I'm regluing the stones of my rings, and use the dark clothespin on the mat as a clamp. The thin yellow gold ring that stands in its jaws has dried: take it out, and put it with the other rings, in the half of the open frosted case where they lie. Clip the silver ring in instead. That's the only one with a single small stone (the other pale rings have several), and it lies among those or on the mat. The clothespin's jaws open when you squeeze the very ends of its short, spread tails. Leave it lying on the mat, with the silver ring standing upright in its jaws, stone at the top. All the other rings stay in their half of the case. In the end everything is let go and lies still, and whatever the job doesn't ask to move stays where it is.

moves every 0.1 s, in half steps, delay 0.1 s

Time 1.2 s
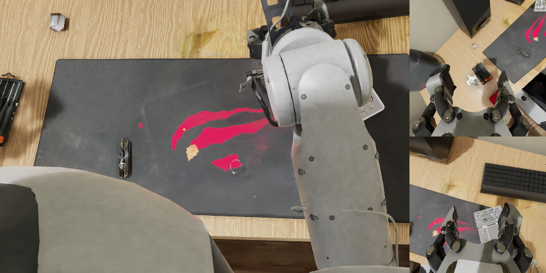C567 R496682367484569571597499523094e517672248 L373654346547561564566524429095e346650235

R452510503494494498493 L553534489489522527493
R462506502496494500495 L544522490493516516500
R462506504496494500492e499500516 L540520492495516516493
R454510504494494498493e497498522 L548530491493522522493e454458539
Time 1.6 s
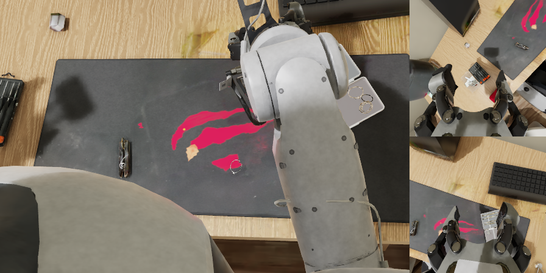C567 R489683367482571568597499526086e515672251 L382659345545570555554528421088e337643239

R444512503494490496489 L557532487494528528489e443444553
R444512503494490498492 L555534483492530528492
R442512503494492498489 L553534483493530526489
R442512505494492498492 L547532485495530526493
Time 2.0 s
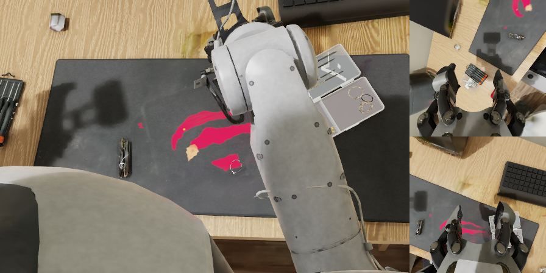C567 R478687368480575563595499532071e513672256 L394667342539582542530532410074e329634251

R440510505492492498489 L545532484495530526490e478458577
R442510505492492498492 L543530486495530526493e486466579
R440508505494492498489 L537532484495532526489
R442512503494492498492 L537530486497534524493
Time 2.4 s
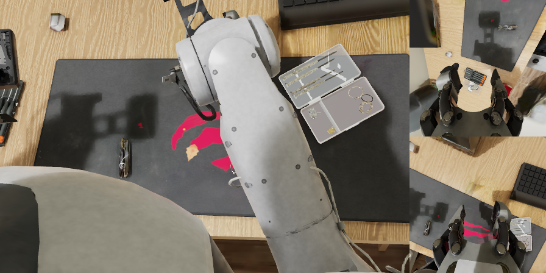C567 R468689369478578558593499536060e509671261 L401673339532589532507532405064e326629263

R464506502496494500495 L526516495499518512500e506494542
R470504502496494500492 L524512495499516510493e504488540
R466506502496494498493 L516518493499520516493
R462506502496494498495 L526518491499520514495
